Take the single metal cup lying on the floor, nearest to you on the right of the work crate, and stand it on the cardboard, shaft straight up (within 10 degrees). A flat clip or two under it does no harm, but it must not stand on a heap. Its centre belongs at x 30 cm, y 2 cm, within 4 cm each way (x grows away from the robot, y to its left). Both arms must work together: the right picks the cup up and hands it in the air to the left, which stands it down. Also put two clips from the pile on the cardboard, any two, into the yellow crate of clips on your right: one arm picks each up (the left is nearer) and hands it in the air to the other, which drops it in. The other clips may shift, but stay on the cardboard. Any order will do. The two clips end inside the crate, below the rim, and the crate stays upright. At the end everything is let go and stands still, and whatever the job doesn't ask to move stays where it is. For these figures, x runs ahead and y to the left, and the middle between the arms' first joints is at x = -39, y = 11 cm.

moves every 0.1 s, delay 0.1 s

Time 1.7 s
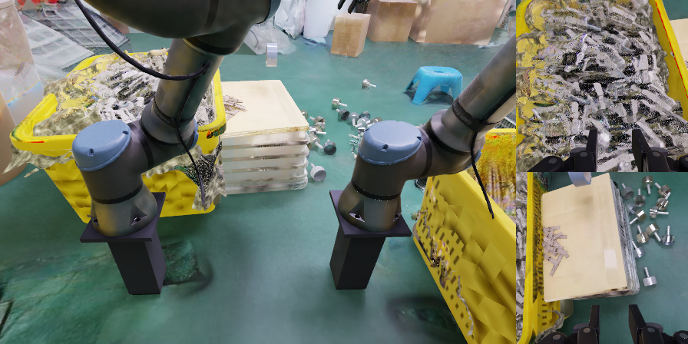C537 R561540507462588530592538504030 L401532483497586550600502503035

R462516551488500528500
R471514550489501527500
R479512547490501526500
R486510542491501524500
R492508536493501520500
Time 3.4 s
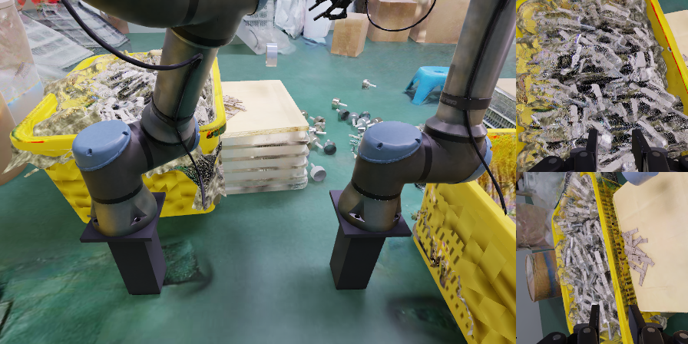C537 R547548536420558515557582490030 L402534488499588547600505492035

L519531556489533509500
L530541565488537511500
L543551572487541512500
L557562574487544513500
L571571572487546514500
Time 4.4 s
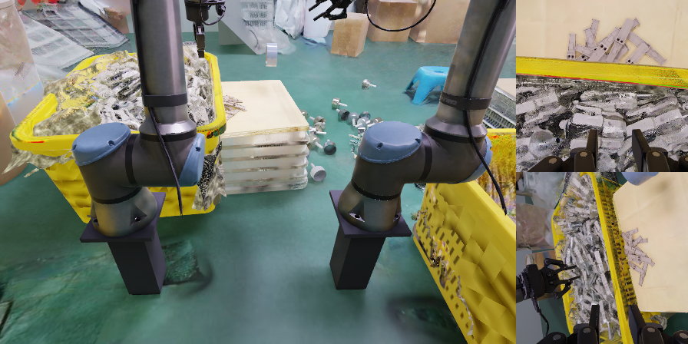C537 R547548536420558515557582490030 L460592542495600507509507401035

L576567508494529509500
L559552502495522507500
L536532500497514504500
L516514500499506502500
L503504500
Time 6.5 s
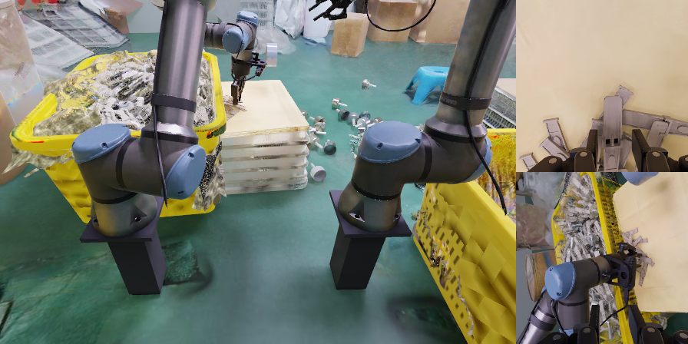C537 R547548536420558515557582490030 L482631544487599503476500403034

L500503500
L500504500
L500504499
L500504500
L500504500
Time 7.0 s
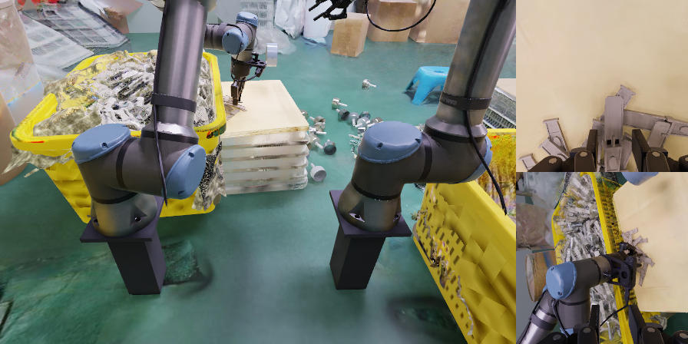C537 R547548536420558515557582490030 L481632544487599504476500403034

L500504500
L500503500
L499504500
L499504500
L499504500
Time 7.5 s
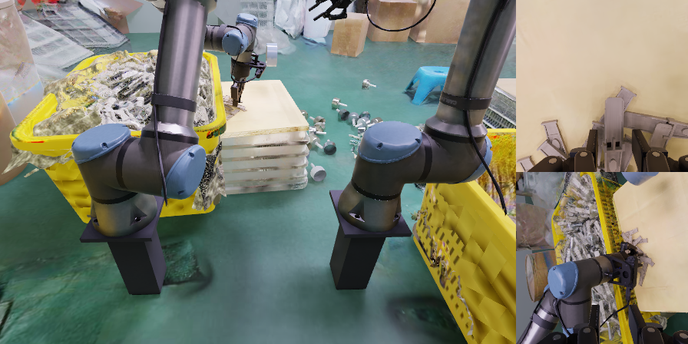C537 R547548536420558515557582490030 L481633544487599504476500403034

L500503499
L500504499
L500504500
L500503500
L500502500
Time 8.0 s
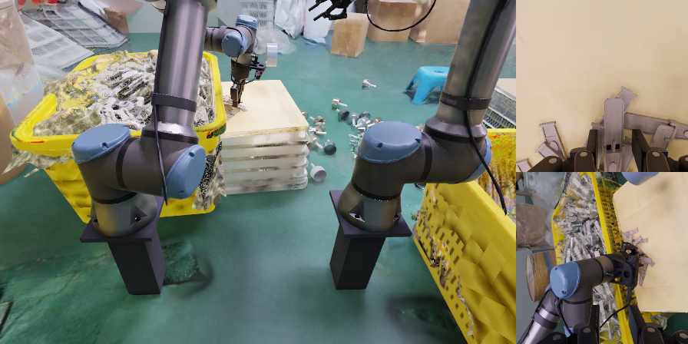C537 R547548536420558515557582490030 L481634544487599503476500403034

hold
L500501500500501500465
L500501500500501500465
L500501500500500500466
L500500500500500500481
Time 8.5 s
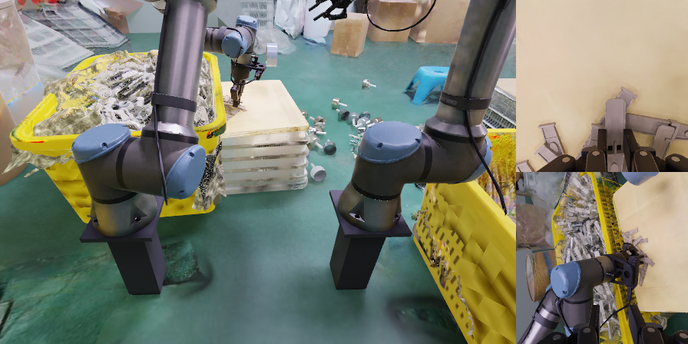C537 R547548536420558515557582490030 L481635544487599504476500403004

hold
hold
hold
L503499499500500500528
L505497497500500500528
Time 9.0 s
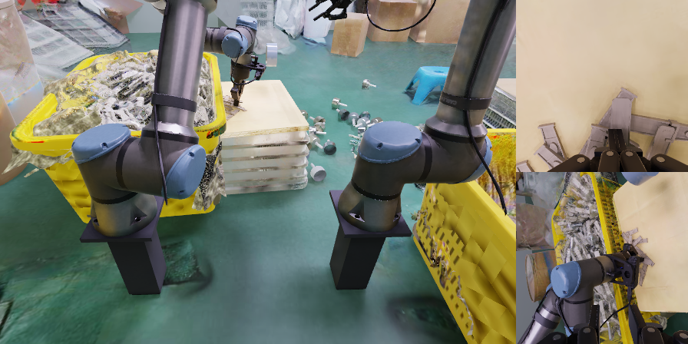C537 R547548536420558515557582490030 L481635544487599504476500403000

L505497497500500500527
L505497498500500500515
L506498498500501499500
L507498498
L506498498
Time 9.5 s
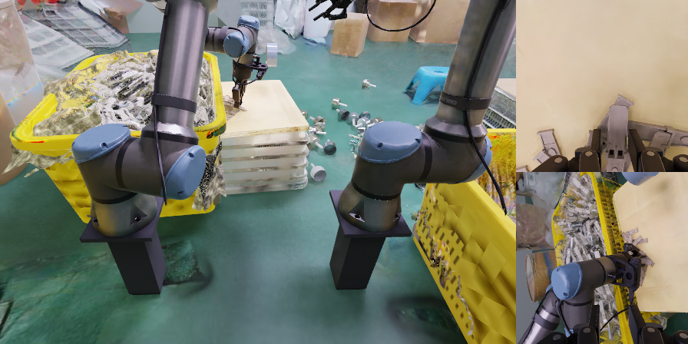C537 R547548536420558515557582490030 L483634542488599503475500403028

L505498498500501499500
L505498498
L505498498499501498500
L504498498
L504497498
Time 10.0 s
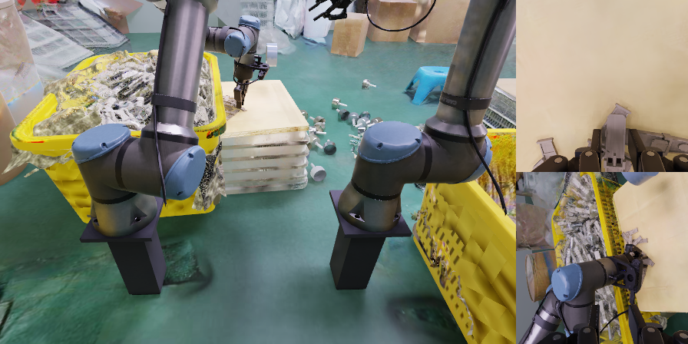C537 R547548536420558515557582490030 L485634541489599502474499403028

L503497499
L503498499
L503498499
L503498499500501499500
L504498498
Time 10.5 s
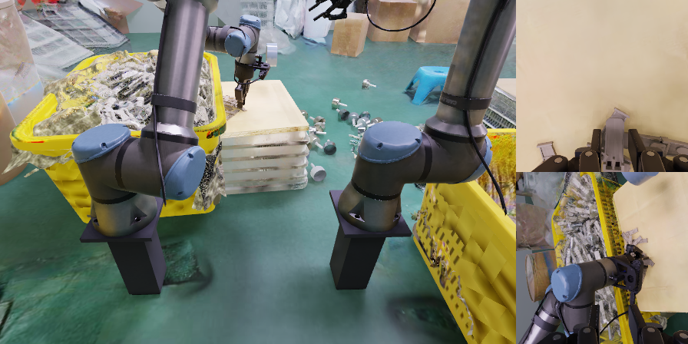C537 R547548536420558515557582490030 L486634541490599502474499403028

L504498499
L503498499
L503498499501500499500
L503498499
L503498499
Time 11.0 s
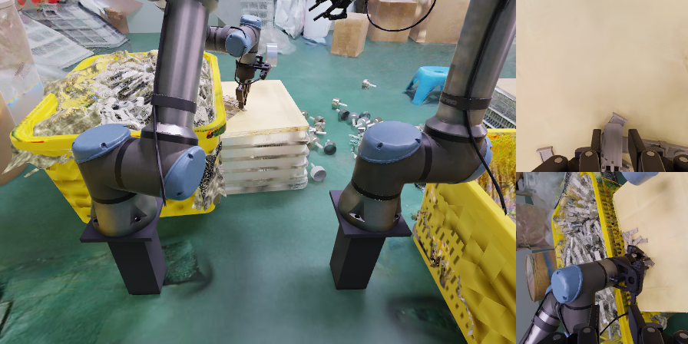C537 R547548536420558515557582490030 L488634540491600502473500404028

L502498500
L501498500
hold
hold
hold
hold
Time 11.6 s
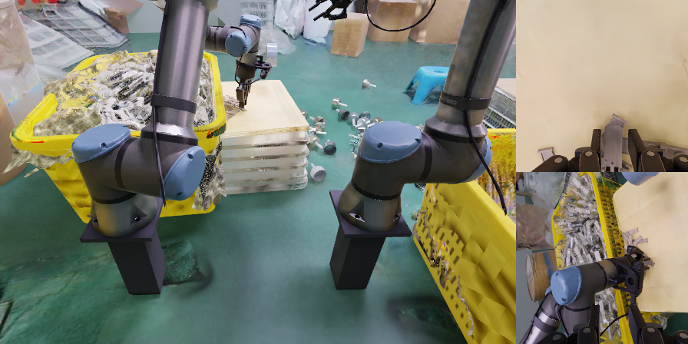C537 R547548536420558515557582490030 L488633540491600503473500404028

hold
L500501500
L500502500
L500503500
L500504500
L500505500
L500505499
L500505499
L500505499
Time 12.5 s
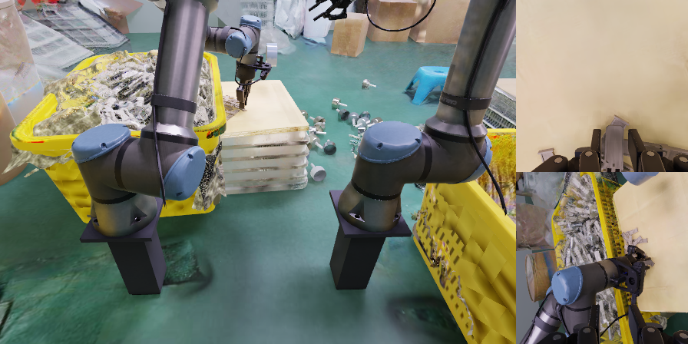C537 R547548536420558515557582490030 L488634540491600503473501404028

L499505500
L499505499
L499505499
L499505500
L499505500
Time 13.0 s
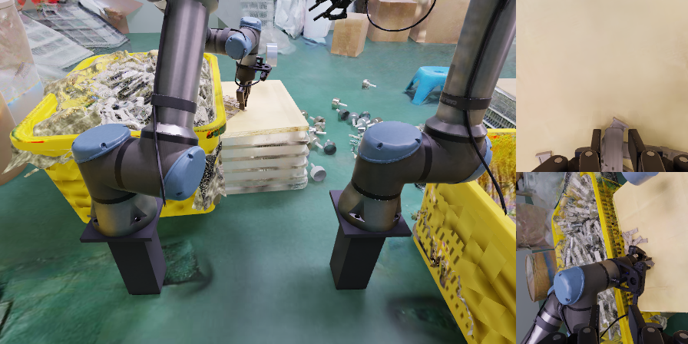C537 R547548536420558515557582490030 L488635540491600503473501404028

L499505500
L499504500
L499505500
L499504500
L499504500
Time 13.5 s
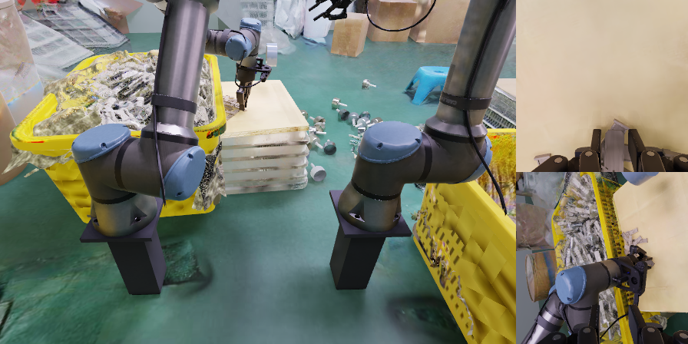C537 R547548536420558515557582490030 L488636540491600503473501404028

L499502500499500500472
L499502500499500500472
L499501500499500500473
L500501500500500500483
L500500500500500500483
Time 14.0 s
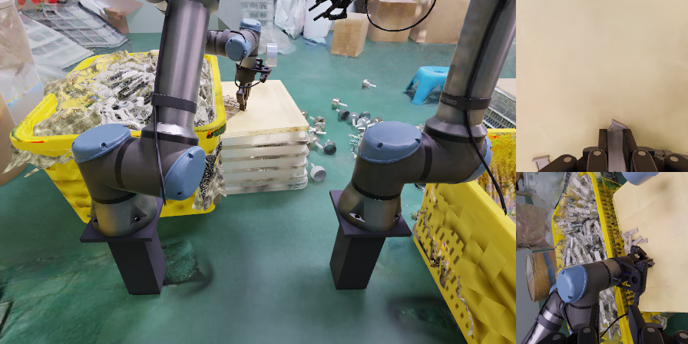C537 R547548536420558515557582490030 L488637540491600502473500404017

L500500500500500500483
hold
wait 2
L505486500
L510473500
L517457497502507496490
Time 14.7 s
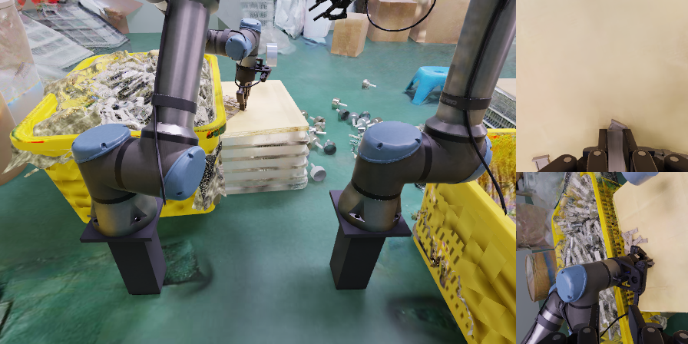C537 R547548536420558515557582490030 L489633540491600502473499404017

L521451493504514493490
L521453489506519491490
L520460489506519491490
L518465488506520491490
L518464488505520491490
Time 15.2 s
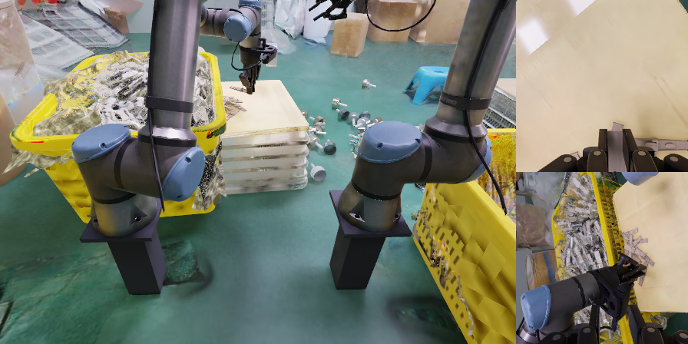C537 R547548536420558515557582490030 L498615536505599509450510414017

L518464488506520491490
L518464488506520490490
L518464488506520490490
L517464488505520491490
L517465487505519491490
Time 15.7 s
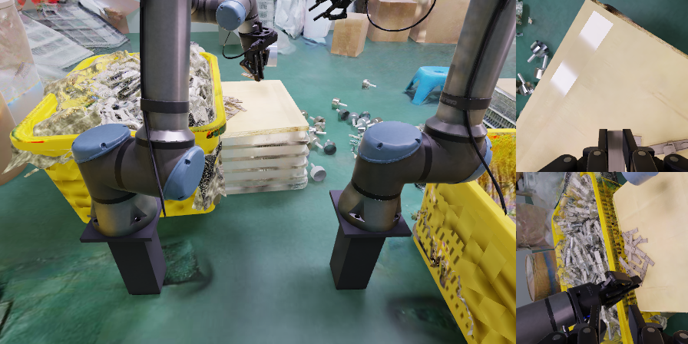C537 R547548536420558515557582490030 L506599530523596512428526435017

L517465487505520491490
L518465487505520490490
L518464487506520491490
L518463487506519491490
L517463487506519491490
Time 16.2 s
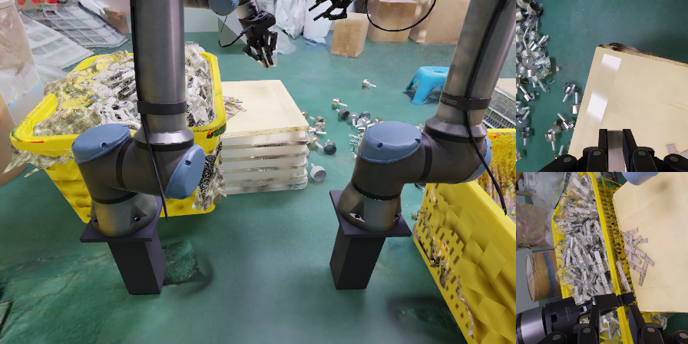C537 R547548536420558515557582490030 L514584524541591510417541462017

L517464488505520490490
L517464488505520490490
L517463488506520491490
L517463487506520491490
L511476492504512494490
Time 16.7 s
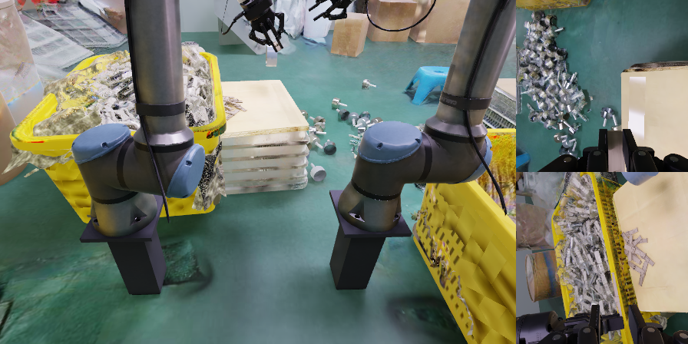C537 R547548536420558515557582490030 L521571519554584502417554490017

L505488497502505497490
L500498500
L500498499
hold
L500498500
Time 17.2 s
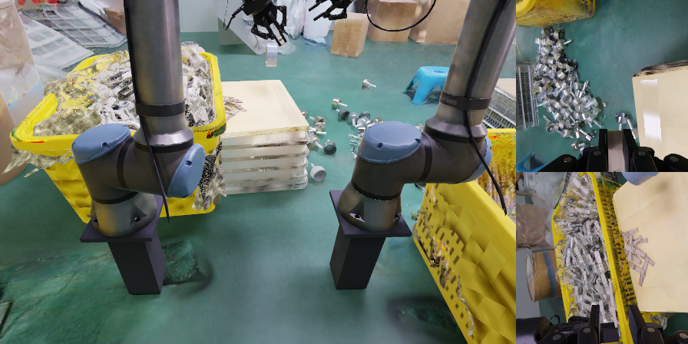C537 R547548536420558515557582490030 L523566517558582499418558497017

hold
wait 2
R472520502500493500500
R419557499500482500500
R397572494500477500500
R432548492500485500500
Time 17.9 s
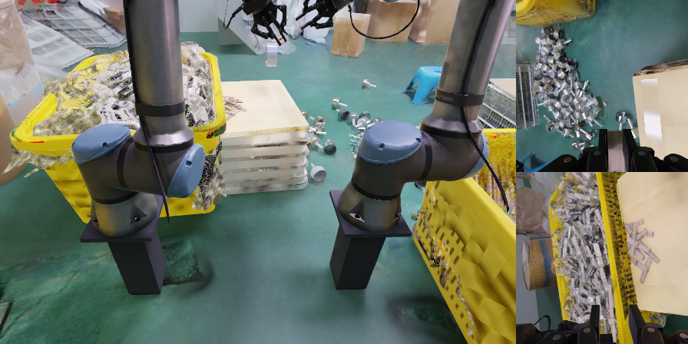C537 R531560536419558505558582497030 L523566517558582500418558497017

R480514496500496501500
hold
hold
hold
hold
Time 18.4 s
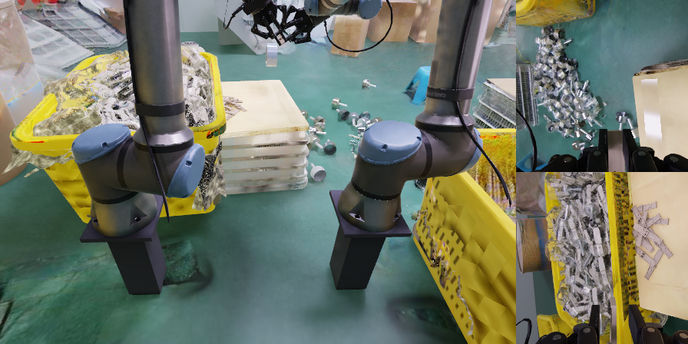C537 R520568535418557498557582502030 L523566517558582500418558498017

R500499500500500500470
R500499500500500500470
R500499500500500500472
R500499500500500500488
hold
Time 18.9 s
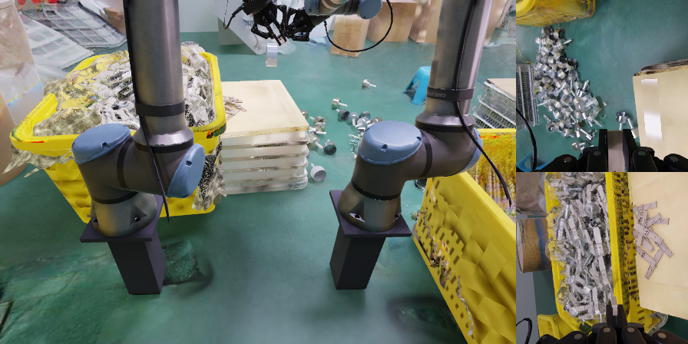C537 R520568535418557498557582501003 L523566517558582500418558498017

hold
L500500500500500500518
L500500500500500500518
L500500500500500500518
L500500500500500500511
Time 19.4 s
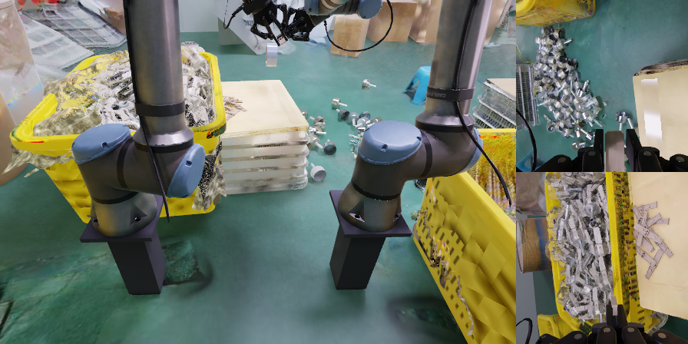C537 R520567535418557498557582502003 L523566517558582500418558498035

hold
hold
R507501502500501499497
R527503504500504496497
R558506507501509493497
R590509505501515489497
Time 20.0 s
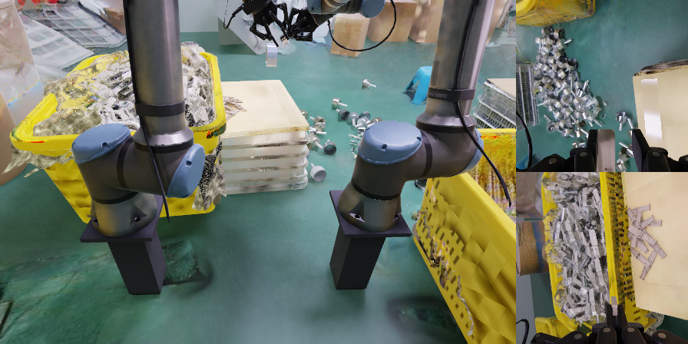C537 R525568536420560500560580500003 L523566517558582500418558498035

R617512498500519486497
R638514485498523483497
R654514468497525481497
R601510474497517487497
R605509459496517486497
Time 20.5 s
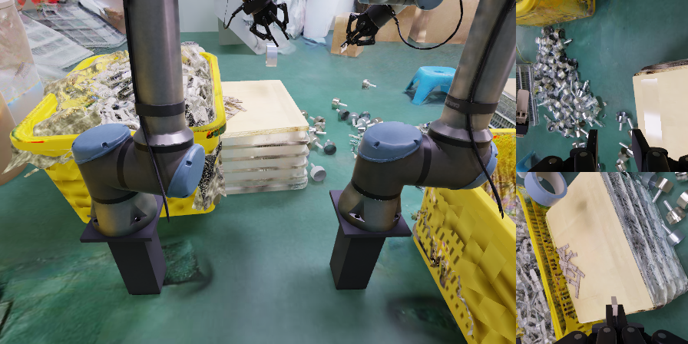C537 R588573528443579524574562474003 L523566517558582500418558498035

R619512438493520485497
R605509443494518487497
R595508430493518487497
R599508407490520486497
R587507416491518488497
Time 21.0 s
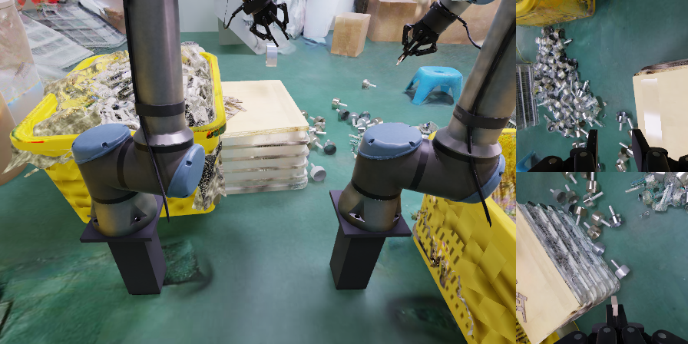C537 R627577504465590527575544451003 L523566517558582500418558498035

R572506410490517489497
R566506394488518489497
R557504406490516491497
R541503409490514493497
R533502402488515493497
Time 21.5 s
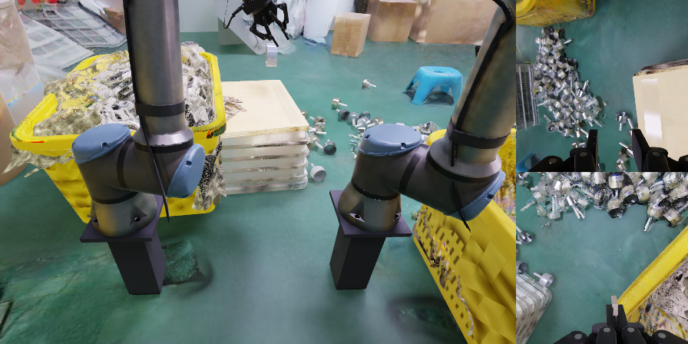C537 R660579461488598518564522426003 L523566517558582500418558498035

R536502374485519491497
R519500397487515494497
R509500422491511496497
R503500453494506498497
R500501480497502499497
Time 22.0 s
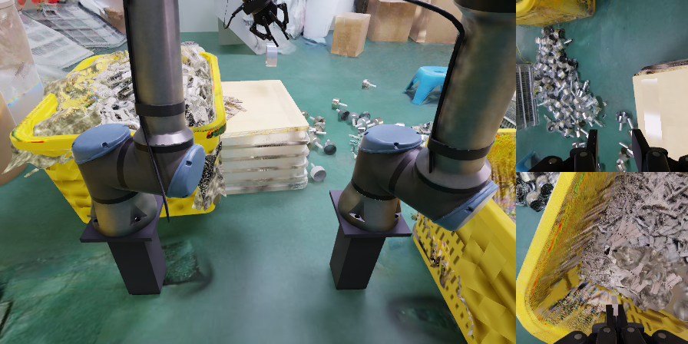C537 R670579417500600502546501411003 L523566517558582500418558498035

R499502495
R499502499
hold
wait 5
R502504501
R506514504
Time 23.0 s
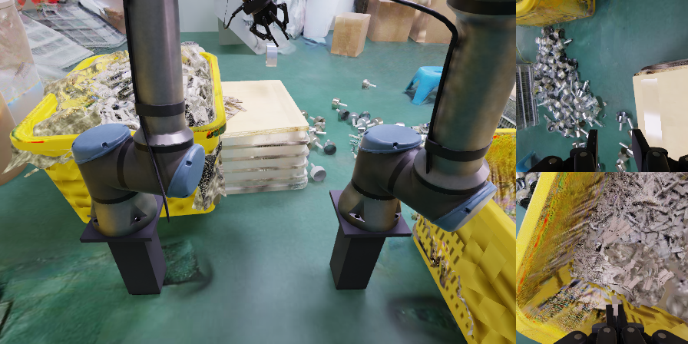C537 R670579414501600500545499411003 L523566517558582500418558498035

R512530507
R516547510
R518561511
R516571510
R512579508
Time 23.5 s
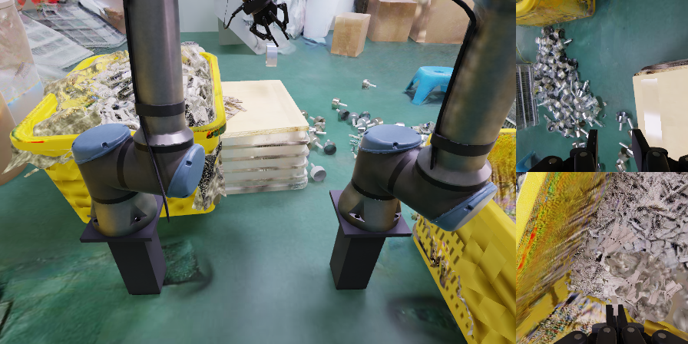C537 R677601418501600500545499411003 L523566517558582500418558498035

R507583504
R501582500
R494579496
R488573493
R484565491
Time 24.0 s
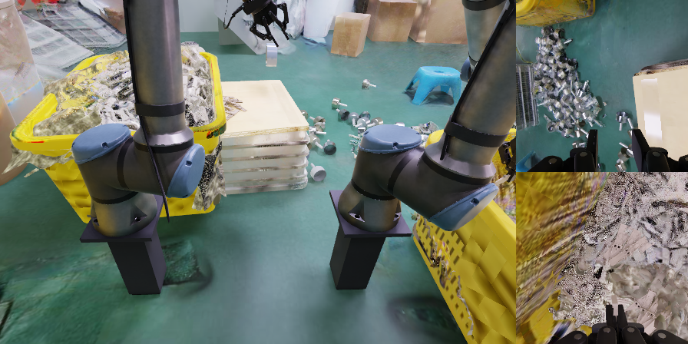C537 R678634418501600500545499411003 L523566517558582500418558498035

R483555490
R483544490
R486532492
R491519494
R496508498
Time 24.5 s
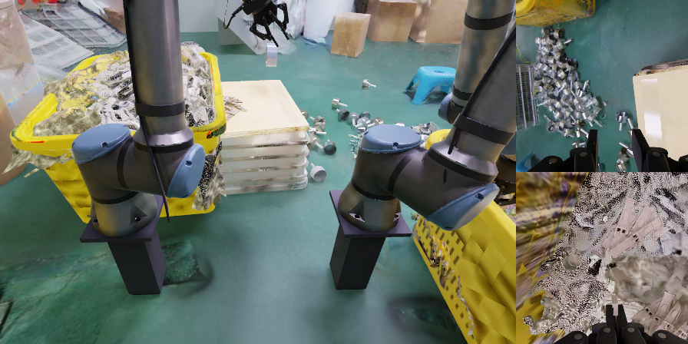C537 R671655414501600500545499411003 L523566517558582500418558498035

R499502499
hold
hold
hold
R500500500500500501526
R500500500500500501526
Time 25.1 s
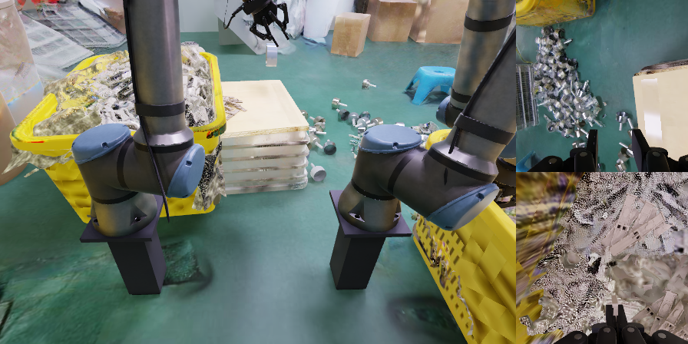C537 R670656413500600500545499411003 L523566517558582500418558498035

R499487502500499500526
R498474503500498500513
R497454505500497500500
R496445506501496500500
R495439509501495499500
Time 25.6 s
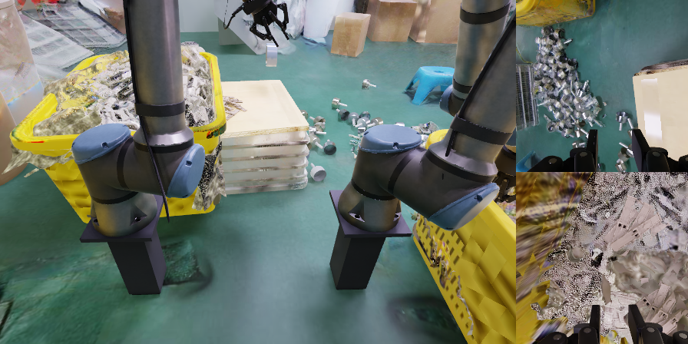C537 R669643415500600499548500412029 L523566517558582500418558498035

R494440509501495500500
R494440511500495500500
R493440512500495500500
R492441514500495500500
R491442514500495500500
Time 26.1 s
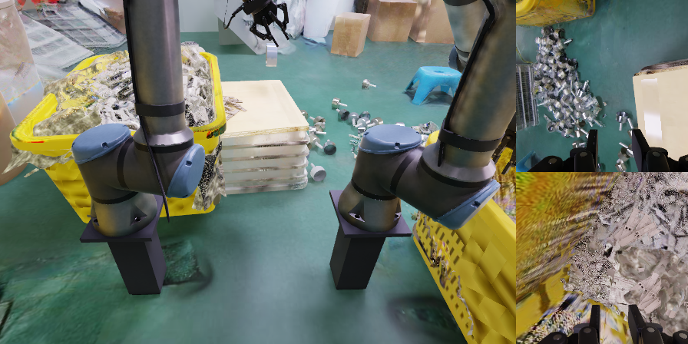C537 R666619419500600500554500416029 L523566517558582500418558498035

R491442515500495500500
R490442516500495499500
R494462510500497499500
R497483504
hold
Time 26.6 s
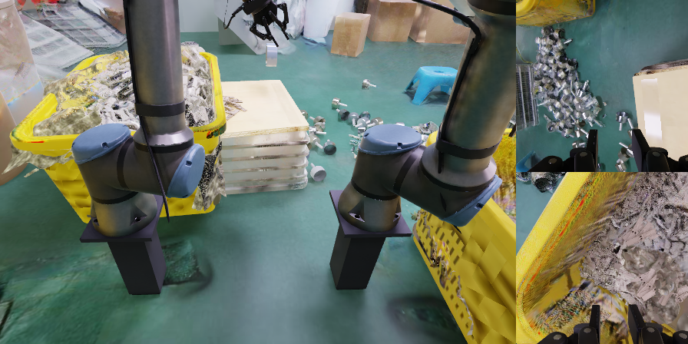C537 R662597425501600500560499420029 L523566517558582500418558498035

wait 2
R499498509502499501500
R494494533505497503500
R485488569510493506500
R472481603515489509500
R453473628518485512500
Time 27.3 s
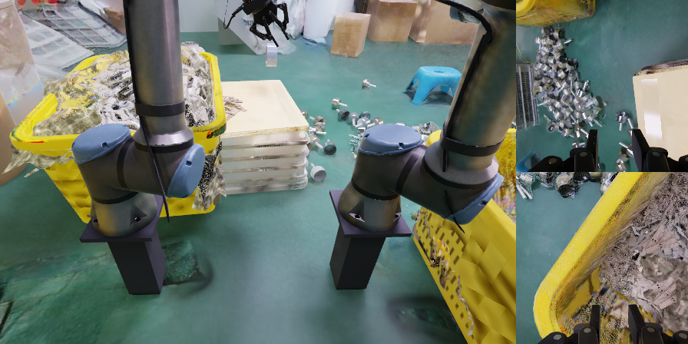C537 R659594440496600508564509424029 L523566517558582500418558498035

R430465643520482516500
R448475594512488511500
R432471593512486514500
R407463601513483518500
R416467588511485516500
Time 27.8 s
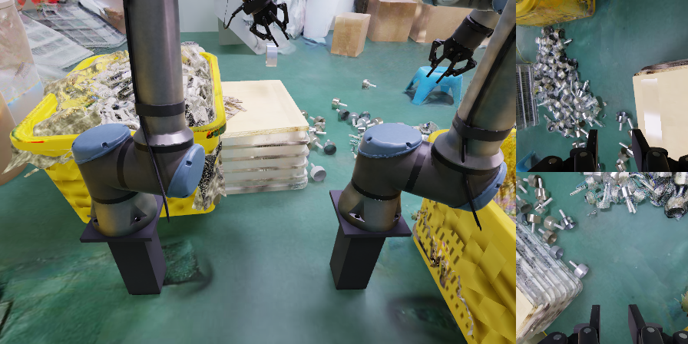C537 R627578498466590529574544450029 L523566517558582500418558498035

R407465574509485517500
R389458570508482519500
R402462561507484517500
R405465543505485516500
R401463534504484517500
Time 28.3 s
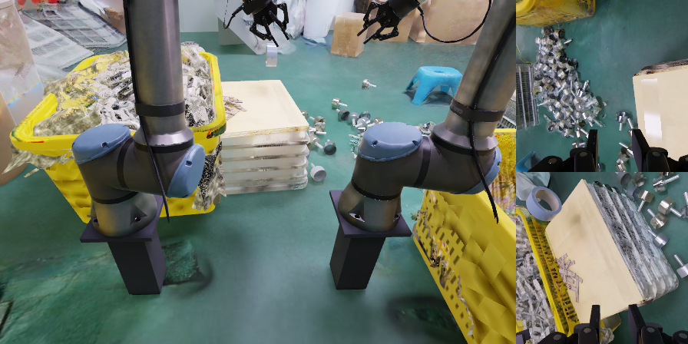C537 R588564525440575528570566472029 L523566517558582500418558498035

R375454536504480520500
R405464520502485515500
R441478509501490509500
R474490503500495505500
R494498501
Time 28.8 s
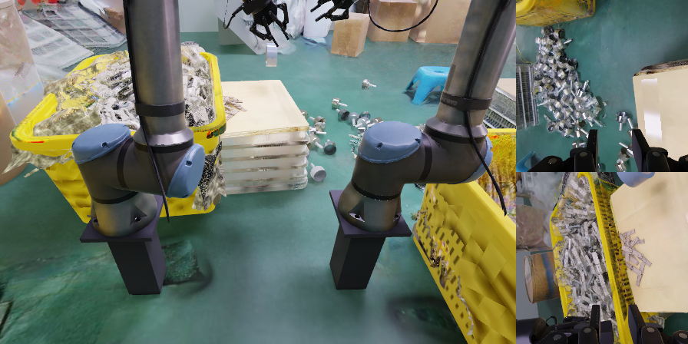C537 R548549536420558515557581490029 L523566517558582500418558498035

hold
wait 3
L498503502499499501500
L493511507497495504500
L486524514495490508500
L479536522493484513500
